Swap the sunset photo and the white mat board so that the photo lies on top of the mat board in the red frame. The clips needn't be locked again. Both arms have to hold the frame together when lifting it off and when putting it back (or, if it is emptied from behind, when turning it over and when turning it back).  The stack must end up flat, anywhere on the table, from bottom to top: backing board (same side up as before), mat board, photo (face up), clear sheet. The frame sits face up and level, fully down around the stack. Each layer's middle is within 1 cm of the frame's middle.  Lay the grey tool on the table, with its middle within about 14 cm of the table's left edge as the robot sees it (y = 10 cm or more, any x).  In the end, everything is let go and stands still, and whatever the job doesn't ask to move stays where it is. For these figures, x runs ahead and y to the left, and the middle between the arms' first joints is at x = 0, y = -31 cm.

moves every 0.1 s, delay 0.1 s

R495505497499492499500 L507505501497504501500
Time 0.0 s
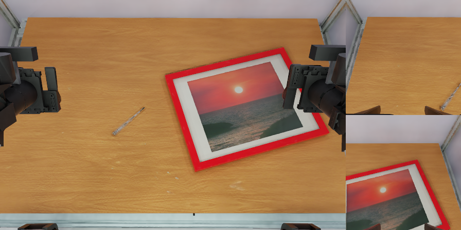C566 R577656334502566575600499499073 L420663334498571570600502502073

R491511493499484499500 L515511502494507502500
R486516490498477498500 L521516503492510503500
R484523486497473498500 L523523503489512504500
R483530484495471497495 L521527502488512505493
R482532484494470497495 L521525502488512505493
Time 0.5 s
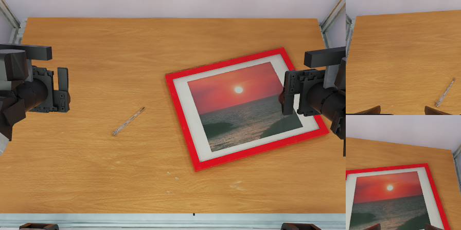C566 R574657333488565575598497518072 L427665335503575566600503492071

R482530484495469498495 L521524502489512505500
R482530482495469498500 L522523502489512505500
R482532481494469498500 L522524502488513505495
R482532481495469498500 L521524502488513505495
R482532483495470498500 L521524502489513505500
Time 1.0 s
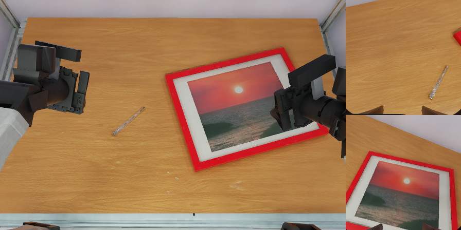C566 R568663328465567565586494551066 L435672336508583556597506477061

R483534483494470498500 L522524501489513505500
R483535483493470498494 L523524501489513505496
R483535483494470498494 L523524501488513505500
R483533484495470498495 L522525500488513505495
R483532483496470499500 L522525501489513504500
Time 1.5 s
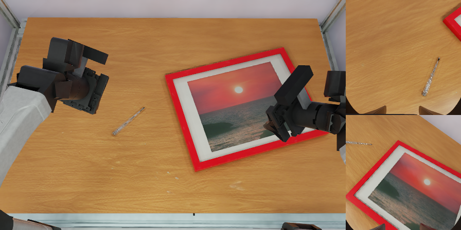C566 R563670323448571547563494578058 L444678337511589544592508462054

R482531483496470499500 L523525500489514504500
R481530483496469499500 L524525499488514504500
R481529483496469499495 L525525499488514503494
R482527485498469499495 L525525499488514503494
R482524487499469499500 L524526499488514503500
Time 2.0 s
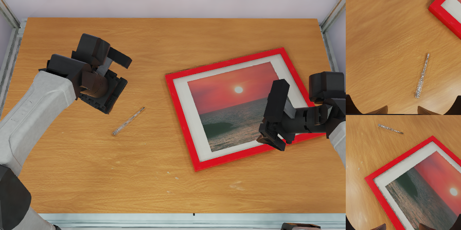C566 R557679317438575522532499595053 L452684339511594532585507448048

R482522488500469499500 L524526499488514503500
R483520489500470499500 L523526498487514503496
R484518491501470500500 L522526497487514503500
R486518492501470500496 L521529498489513503500
R488519493500470500500 L519532497490512503500
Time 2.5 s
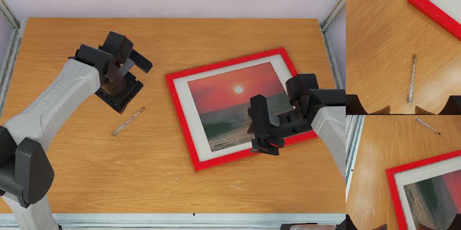C566 R552686312436576497496501600051 L461691340511598519576504436042

R491523495501478500500 L513531495492509502500
R494525497502486500500 L507528494493506501500
R497525495500492499500 L504525494495504500500
R498527488496495499500 L502525493494503501500
R498527485494496498500 L500527489493502502500
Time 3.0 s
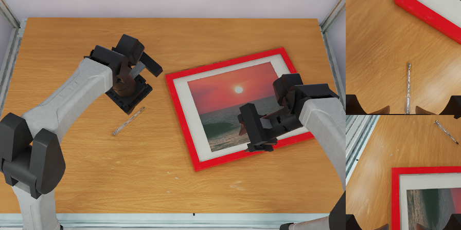C566 R549691314437576488476496597046 L465696342512598517572503430043

R499525485493496498500 L500529487492502502500
R499524486493497498500 L499529487492502502500
R500524486494497498500 L499529486492502502500
R499524485494497498500 L500529486492502502500
R499522485494497498500 L499528486491502502500
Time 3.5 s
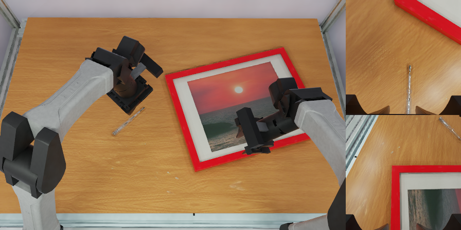C566 R548696313437576487475496597046 L465698343512598517572503430043

R500519485493498498500 L499526486492502502500
R501517486493498499500 L500525486492502502500
R501516486494498499500 L499523486492502502500
R500515486494498499500 L499522486492502502500
R500514486494498499500 L499522486492502502500
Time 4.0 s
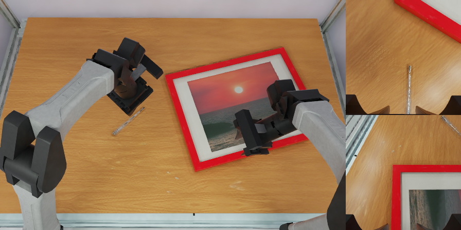C566 R548697313437577486474496596046 L465699343512598517572503430043

R500514487494498499500 L500522487492502502500
R500511489495498499500 L500519488493502502500
R500507493497499499500 L500512492496502501500
R500503497 L500503496
R500501498
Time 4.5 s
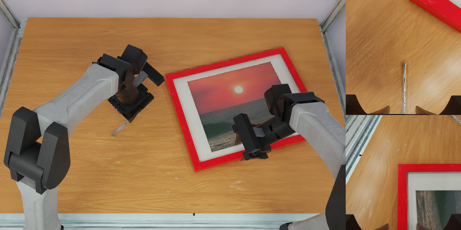C566 R548701310438576481472501596046 L465705339510599510571500429043

hold
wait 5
R500506500 L500506501
R500512501 L500513501
R500516501 L500518500
R500515500 L499518498
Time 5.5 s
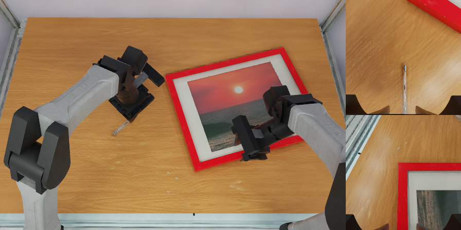C566 R548703310438576481472501596046 L465707340511599511570500429043

R500512500 L498518498
R500507500 L498514497
R500506500 L498514497
R499506501 L499513498
R499508501 L499514499
